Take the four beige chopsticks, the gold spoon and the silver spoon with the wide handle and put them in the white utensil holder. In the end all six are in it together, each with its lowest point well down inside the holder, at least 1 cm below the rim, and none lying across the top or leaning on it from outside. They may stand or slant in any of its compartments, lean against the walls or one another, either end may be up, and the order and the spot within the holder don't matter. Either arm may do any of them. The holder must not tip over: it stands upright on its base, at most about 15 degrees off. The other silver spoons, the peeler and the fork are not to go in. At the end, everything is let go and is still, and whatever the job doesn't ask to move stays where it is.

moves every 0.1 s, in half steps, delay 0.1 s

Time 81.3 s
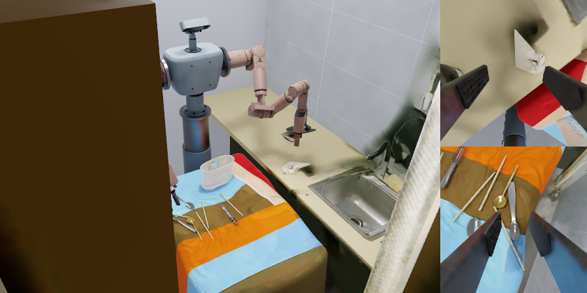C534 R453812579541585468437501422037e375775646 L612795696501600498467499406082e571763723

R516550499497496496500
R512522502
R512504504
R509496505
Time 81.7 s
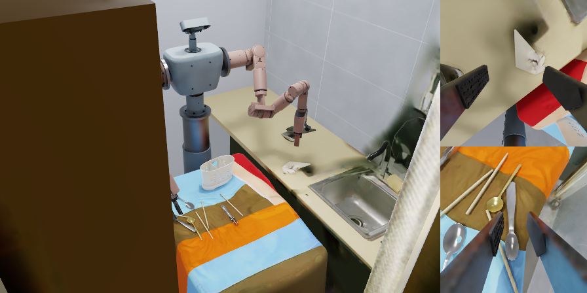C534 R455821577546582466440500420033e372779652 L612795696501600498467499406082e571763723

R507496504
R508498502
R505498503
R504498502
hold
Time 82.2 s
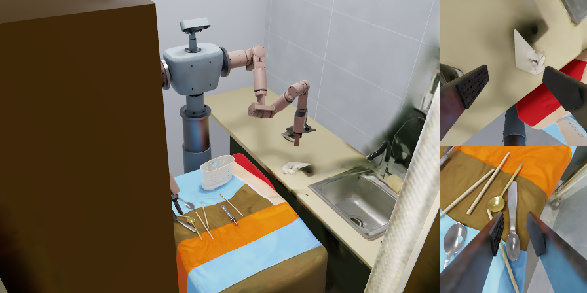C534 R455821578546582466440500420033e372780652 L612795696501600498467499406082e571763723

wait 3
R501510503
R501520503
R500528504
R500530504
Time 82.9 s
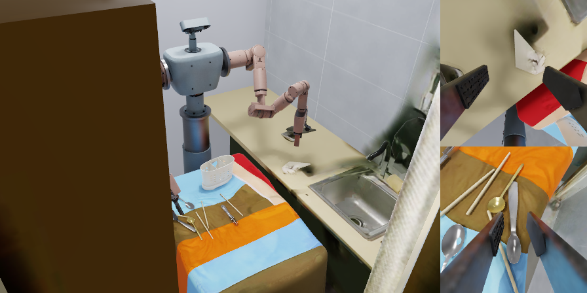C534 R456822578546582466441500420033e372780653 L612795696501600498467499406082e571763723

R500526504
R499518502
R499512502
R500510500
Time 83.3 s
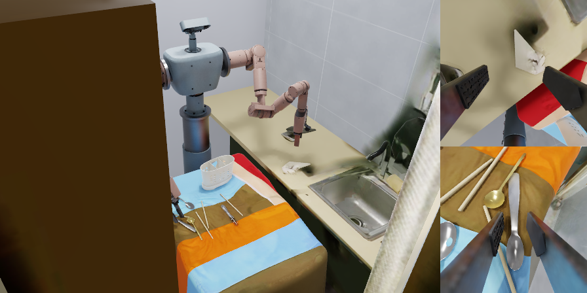C534 R456827578546582466441500420033e372781655 L612795696501600498467499406082e571763723

R500508500
R500506500e491496495
R500504500500498500468e489496494
R497502501499498502468
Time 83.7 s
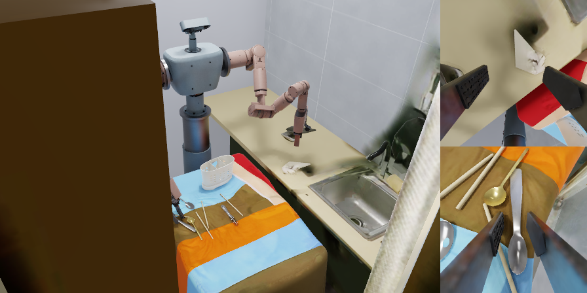C534 R457829579547582467441501419022e372781655 L612795696501600498467499406082e571763723

R496500498499500502489
R498500499500500500489
R500500500500500500489
hold
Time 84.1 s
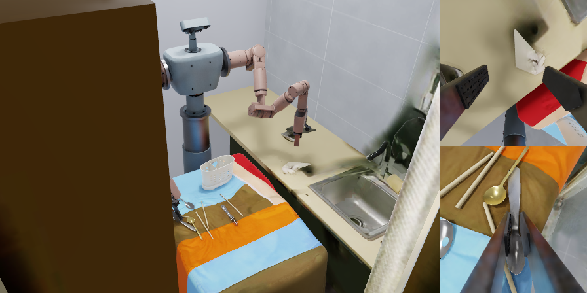C534 R456829579546582466441500419012e371781655 L612795696501600498467499406082e571763723

hold
R491498495
R481496492
R481490492
R483482493
R497458505
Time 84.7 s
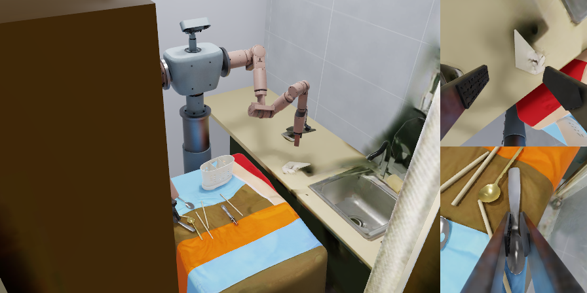C534 R453828578546582466441500419012e369780654 L612795696501600498467499406082e571763723

R510436516
R528416537504502500490
R542406558509502500490
R551408570520506504490
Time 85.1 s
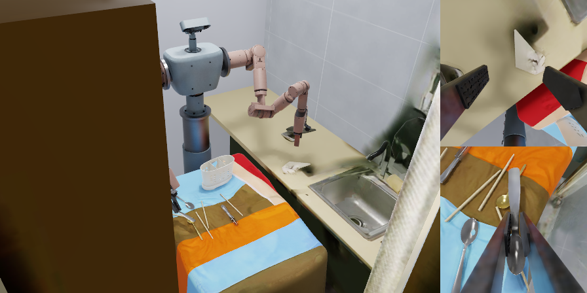C534 R456814584545583469440503420012e372777649 L612795696501600498467499406082e571763723

R554416578534512509490e596454433
R561416582540514510490e614442433
R563416583540514510490
R563424590542516515490
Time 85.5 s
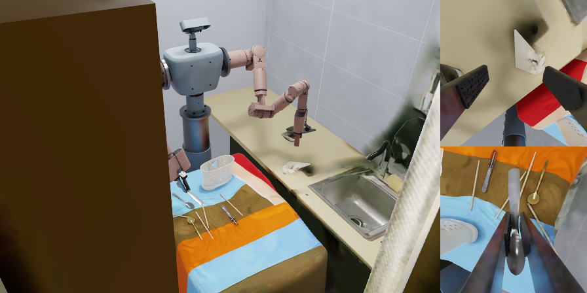C534 R466798601537592488431519430012e392768638 L612795696501600498467499406082e571763723

R566428594545518517490
R565430595545520522490
R563434599544520523490
R562440605544520528490
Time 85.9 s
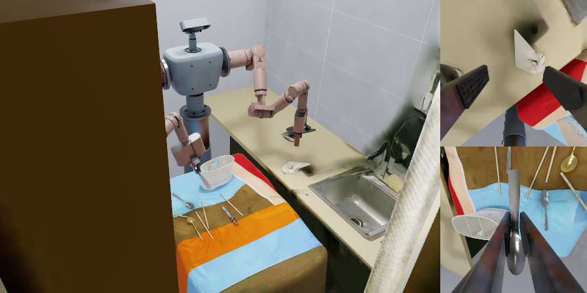C534 R479784621523596516417528452012e419755635 L612795696501600498467499406082e571763723

R563444608545520530490e595424516
R559448610543520534490e584424521
R555454610540518535490
R548464607536516535490
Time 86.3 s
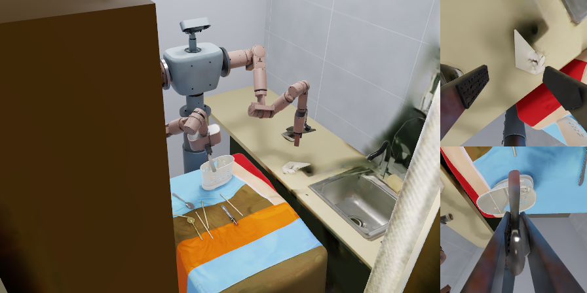C534 R491774643506589545405518476012e439740639 L612795696501600498467499406082e571763723

R539476602531514535490
R527488573522508523490
R515496549511504513490e509482505
R505498521505502507490e497492494
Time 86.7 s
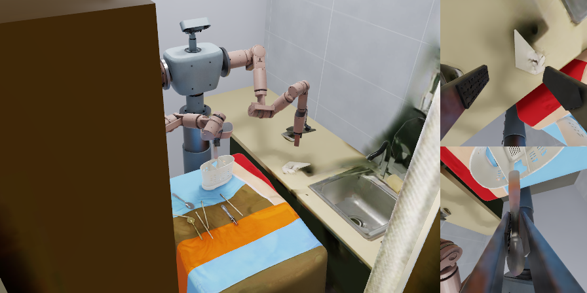C534 R498770662493578562401501487012e450731646 L612795696501600498467499406082e571763723

hold
hold
hold
hold
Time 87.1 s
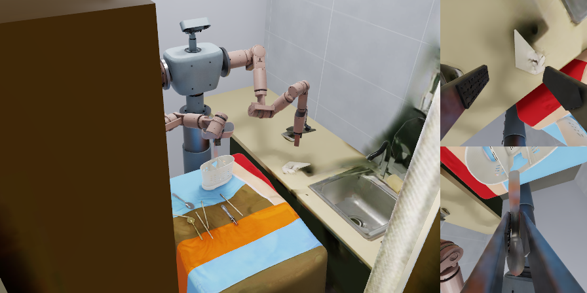C534 R498770663491577563401499487012e450730645 L612795696501600498467499406082e571763723

R501512498
R500522496
R500542491
R501558489
R500570491e481520490
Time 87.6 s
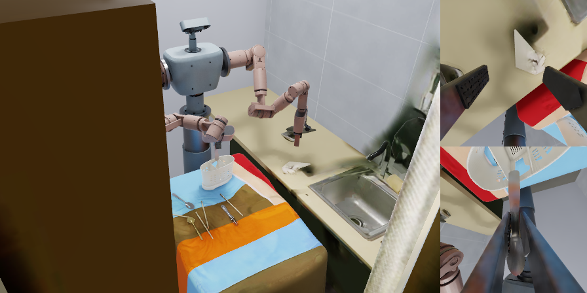C534 R499775661492578563401500487012e449731645 L612795696501600498467499406082e571763723

R500578491e481520490
R498574490
R497568492
R498548495
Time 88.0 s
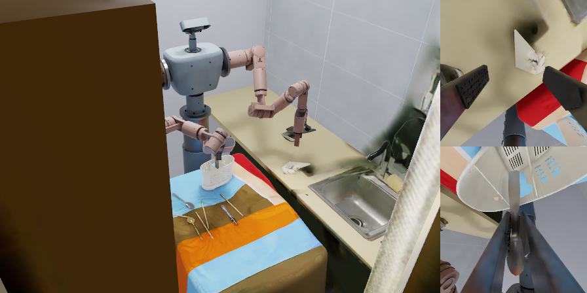C534 R499791660492578563401500487012e447734644 L612795696501600498467499406082e571763723

R499532497
R500514500500500500514
R500502500500500500513
R500500500500500500505
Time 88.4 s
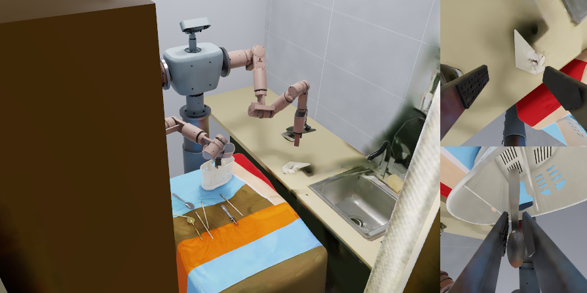C534 R499797659492577563401500488022e446734644 L612795696501600498467499406082e571763723

hold
hold
hold
hold
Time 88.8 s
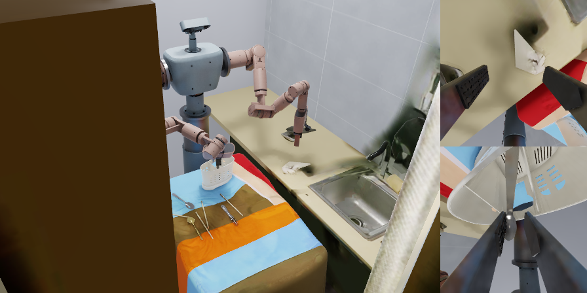C534 R499797659492577563401500487025e446734644 L612795696501600498467499406082e571763723

hold
R499488488493500496500
R498476478486498493500
R490478443470494484500
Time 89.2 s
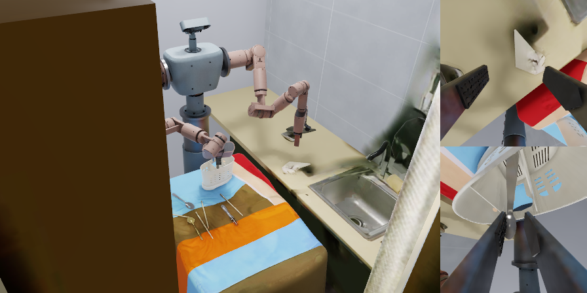C534 R499795657493580560401501487025e445736643 L612795696501600498467499406082e571763723

R479484410458492480500
R472498386453492478500
R467512374450490478500
R462524371450490483500
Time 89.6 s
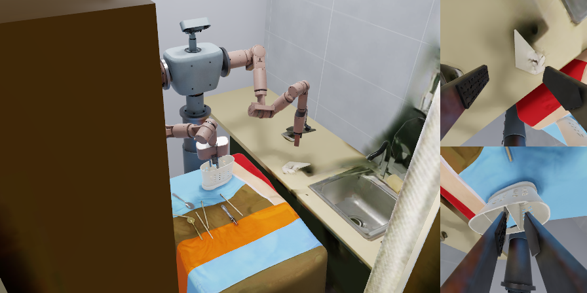C534 R495793638504594533403511479025e435743638 L612795696501600498467499406082e571763723

R462528371450492483500
R461534376451492486500
R459538377452492488500
R458542378454492489500
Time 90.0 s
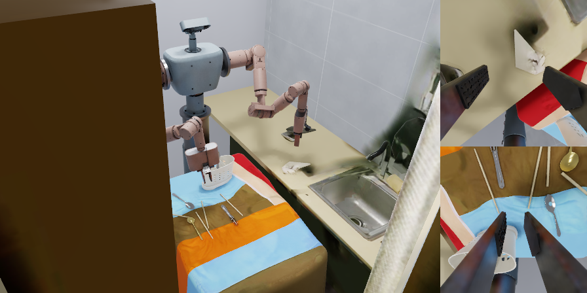C534 R488798611515599497406513468025e418751632 L612795696501600498467499406082e571763723

R460546379455492490500
R459552384456494493500
R459556384456494493500
R462562401462494496500
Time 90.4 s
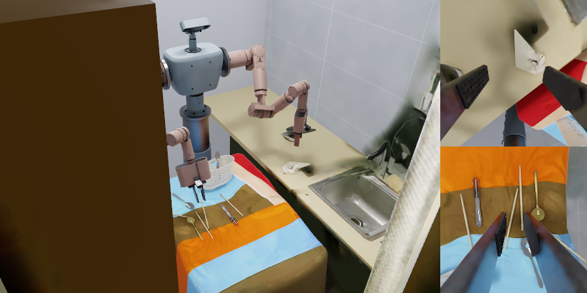C534 R481808585523591465409507459025e400759631 L612795696501600498467499406082e571763723

R464564413465496497500
R478554448480498499500
R485544476
R493522492
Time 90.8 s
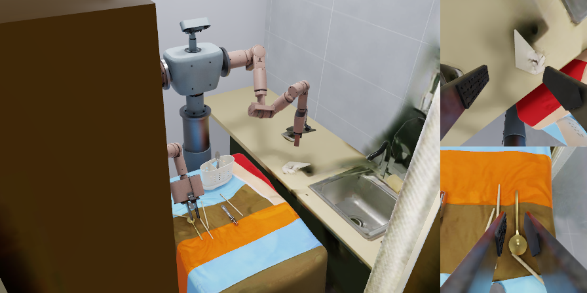C534 R475819570526582449411501455025e388765635 L612795696501600498467499406082e571763723

R498506499
hold
hold
R497510501
R496520503
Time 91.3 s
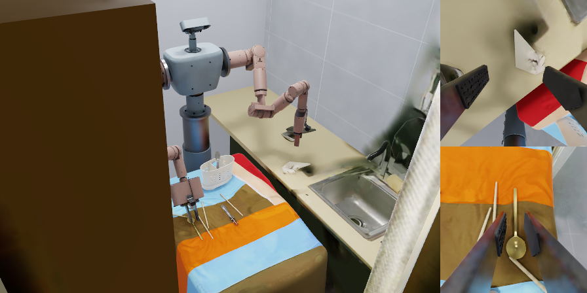C534 R475821569526582449411501455025e388766635 L612795696501600498467499406082e571763723

R496528503
R495532504
R496526503
R499520502
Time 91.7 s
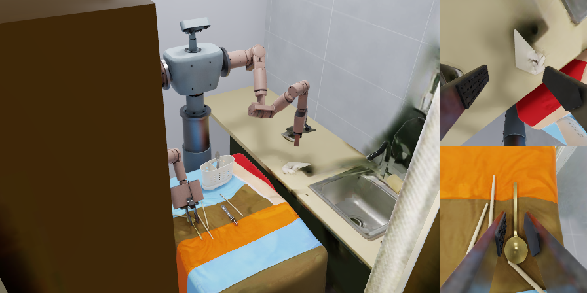C534 R474826570526581448411500455025e387767637 L612795696501600498467499406082e571763723

R499512502
R499508502
R500508500
R500506500
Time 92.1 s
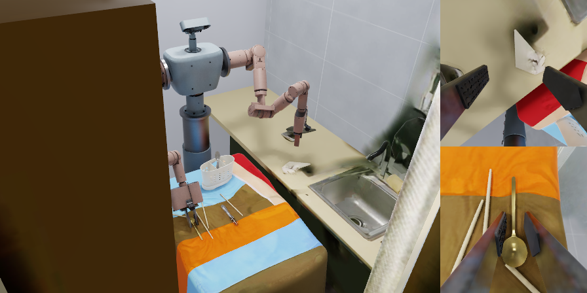C534 R473828570526581448411500455025e387768638 L612795696501600498467499406082e571763723

R500504500500500500476
R500502500500500500476
R500500500500500500491
R500500500500500500491
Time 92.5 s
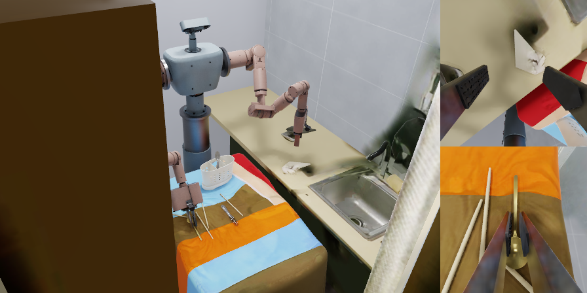C534 R473829569526581448411500455010e387768638 L612795696501600498467499406082e571763723

R499502502500500500491
R502500501
R500500500
hold
R501486503
R503470506
R512442524
R520422544
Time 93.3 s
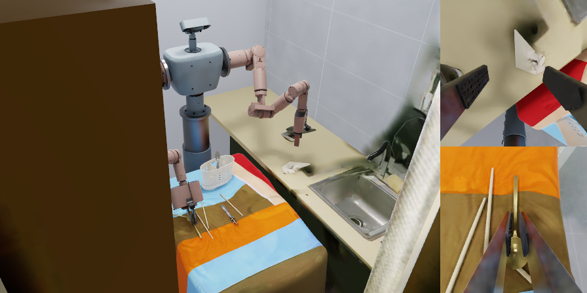C534 R474826572525582449411500455010e388768637 L612795696501600498467499406082e571763723

R529416565509502500491
R539416581519504499491
R545418591528506499491
R546424597534508500491
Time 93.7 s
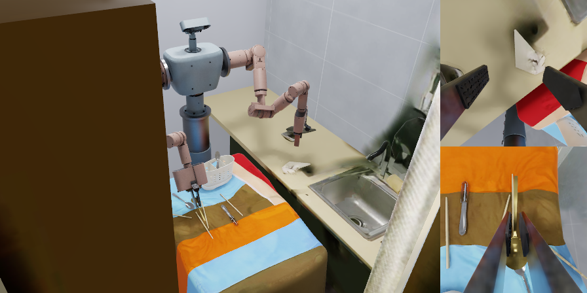C534 R479810587524587457409504458010e396763635 L612795696501600498467499406082e571763723

R549428600537510499491
R548432602538510500491
R551436606541510504491
R550440607541512504491
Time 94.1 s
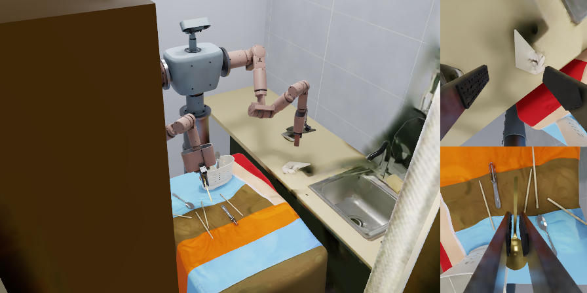C534 R488796608520596481406513469010e415756634 L612795696501600498467499406082e571763723

R551442610542512506491
R550446612544512507491
R551448613543514509491
R550450615544514512491
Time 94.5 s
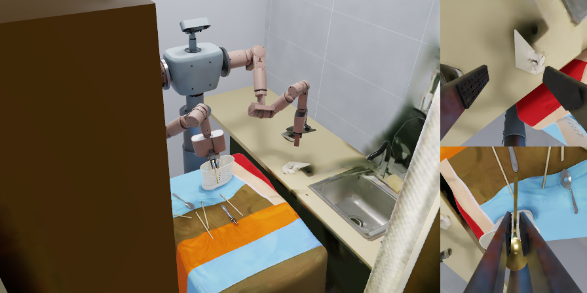C534 R498785631515598510402516485010e433746639 L612795696501600498467499406082e571763723

R551456617544512514491
R551460617544512514491
R546468610542510515491
R540478600537510515491e537456524
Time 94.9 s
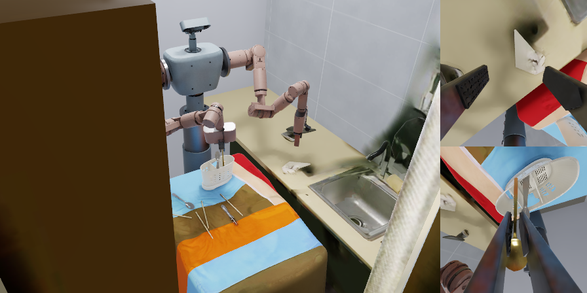C534 R508777655507591541400508500010e448737647 L612795696501600498467499406082e571763723

R529490574526506511491e519470510
R518496543514502507491
R508498520507502504491
R502498505
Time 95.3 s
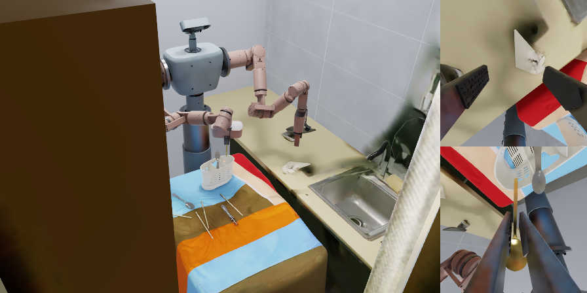C534 R513775668502583556400500504010e453731650 L612795696501600498467499406082e571763723

hold
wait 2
R501510498
R500520496
R499542493
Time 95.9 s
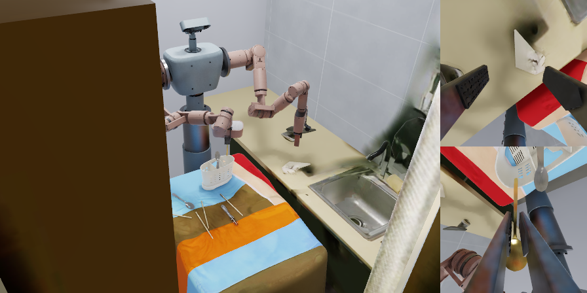C534 R514775669503583556400500505010e453731650 L612795696501600498467499406082e571763723

R498560490
R497572489
R498578487e483518489
R497574489e486512488
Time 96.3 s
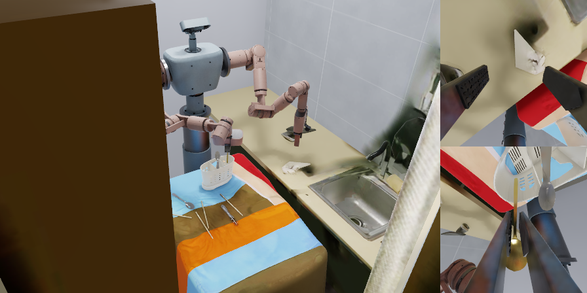C534 R514788667503583556400501505010e451735650 L612795696501600498467499406082e571763723

R498568487
R499550493
R497532496
R499514497500500500514
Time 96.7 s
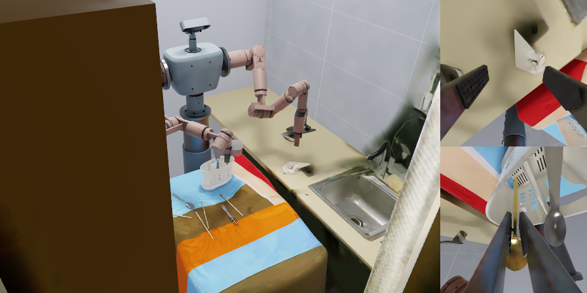C534 R514800665503582556400500505010e449737649 L612795696501600498467499406082e571763723

R500504500500500500512
hold
hold
hold
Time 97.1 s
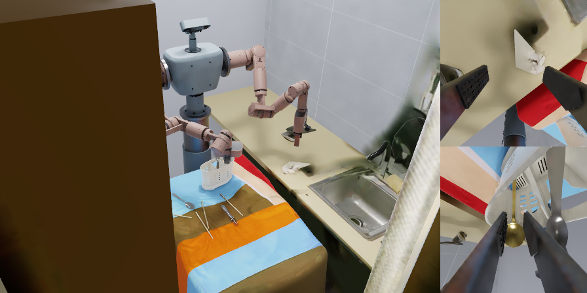C534 R514801665503583556400500505023e449737649 L612795696501600498467499406082e571763723

hold
hold
R500488491493496496500
R501474480486494493500
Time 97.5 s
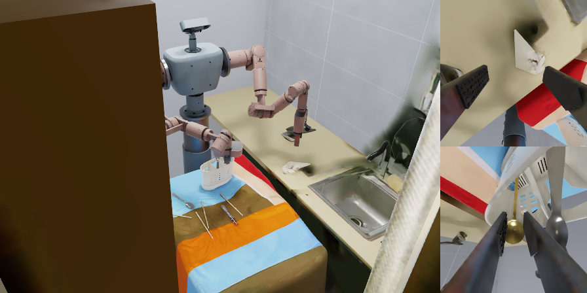C534 R514801664503583555400501504023e449737649 L612795696501600498467499406082e571763723

R505472448473488483500
R507476418458480476500
R509494396448476475500
R510512383442472476500
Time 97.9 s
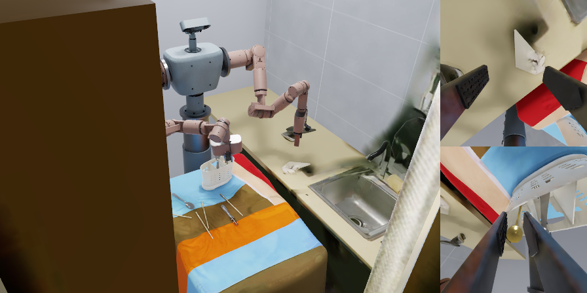C534 R515796652510593535401514491023e444740645 L612795696501600498467499406082e571763723

R510526379439470479500e453516464
R508538378439472484500e447524468
R504552385438472490500
R500564394436472493500
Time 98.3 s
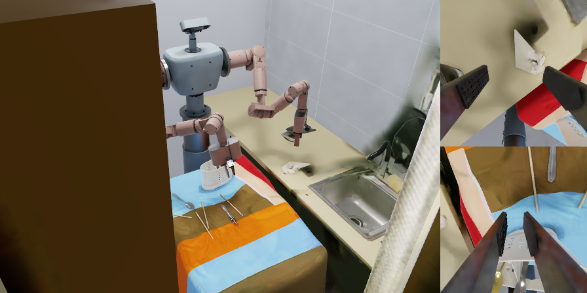C534 R518801629520598499408519465023e436743640 L612795696501600498467499406082e571763723

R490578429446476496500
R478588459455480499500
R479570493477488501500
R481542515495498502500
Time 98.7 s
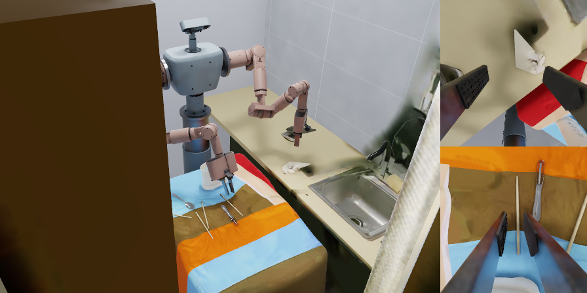C534 R516816612527589464417502444023e425754639 L612795696501600498467499406082e571763723

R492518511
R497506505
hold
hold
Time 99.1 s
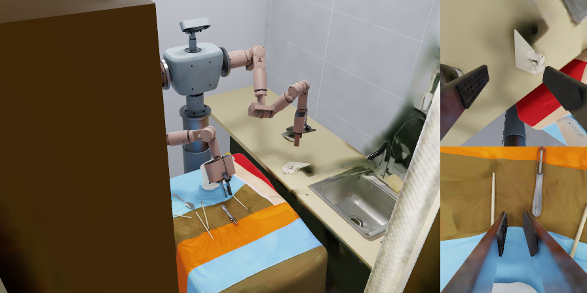C534 R514821614526588461417500444023e423758641 L612795696501600498467499406082e571763723

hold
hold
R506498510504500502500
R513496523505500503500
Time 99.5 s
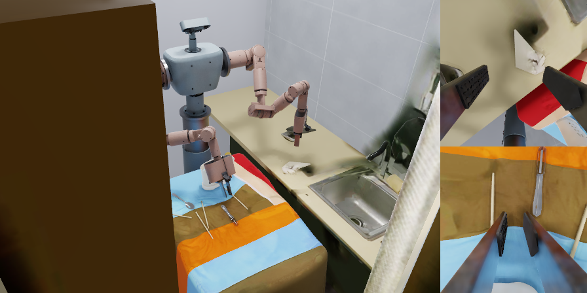C534 R514822614526589462417500444023e424757641 L612795696501600498467499406082e571763723

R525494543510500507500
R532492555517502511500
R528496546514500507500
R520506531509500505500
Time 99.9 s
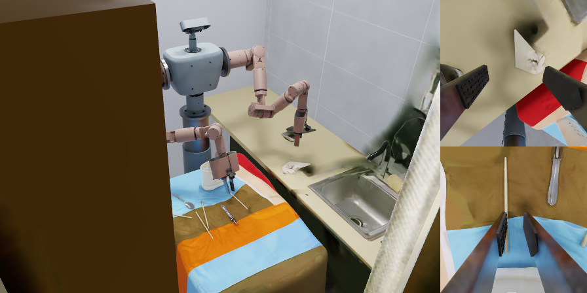C534 R518821623521593469417500444023e431755645 L612795696501600498467499406082e571763723

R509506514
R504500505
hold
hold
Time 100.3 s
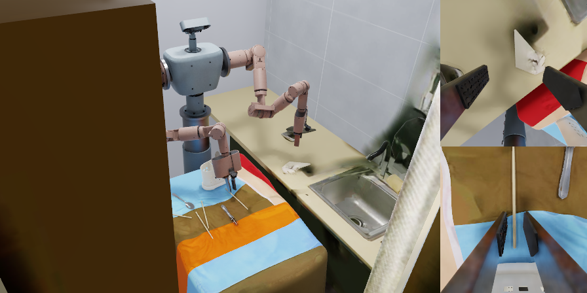C534 R519823626519594472417500445023e435753647 L612795696501600498467499406082e571763723

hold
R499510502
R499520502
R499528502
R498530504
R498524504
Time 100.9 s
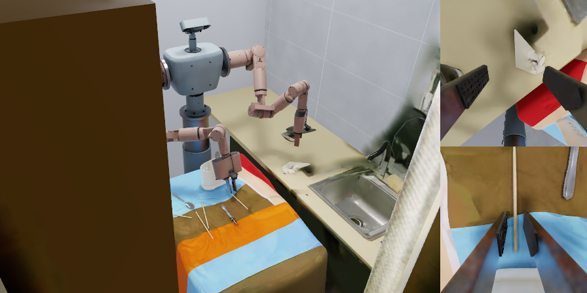C534 R520826626519594472416501445023e434754647 L612795696501600498467499406082e571763723

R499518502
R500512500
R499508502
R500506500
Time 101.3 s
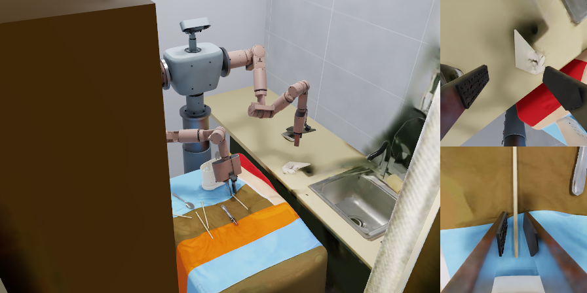C534 R520829626519594472416501445023e434756648 L612795696501600498467499406082e571763723

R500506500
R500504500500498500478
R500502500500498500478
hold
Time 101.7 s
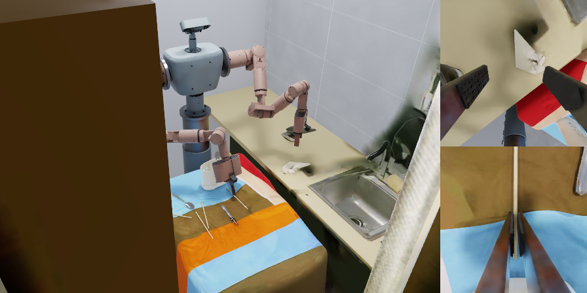C534 R520830626520594472417501444004e434756648 L612795696501600498467499406082e571763723

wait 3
R497486501
R498470499
R496436498504504500498
R495408502512506499498
